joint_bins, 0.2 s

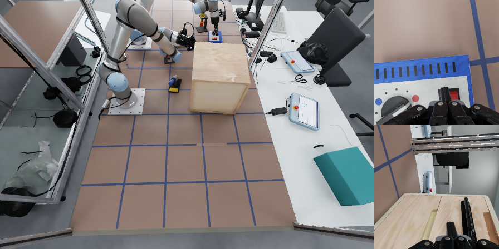R joints 132 -49 106 -219 -151 -73, 550 -19 221, 92 -34 -17, 16 -6 99, 0. L joints -82 -123 -89 -41 86 16, 754 333 104, 31 -2 -95, -14 -99 -3, 0. Camera 424 -1124 996, 2 48 -88, 100 -2 2

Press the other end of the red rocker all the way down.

128 128 128 128 128 128 1 128 128 127 130 129 129 1
